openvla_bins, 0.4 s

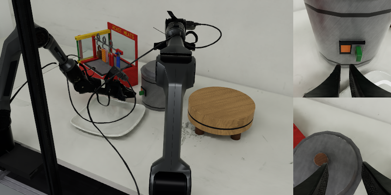R 102 -161 1268, 6 27 96, 100 4 -7, 45. L -59 -17 1333, 80 18 57, 45 45 -77, 11. Camera 711, 0 -87 -50

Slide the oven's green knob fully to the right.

128 128 128 128 128 128 117 115 124 119 128 129 128 128
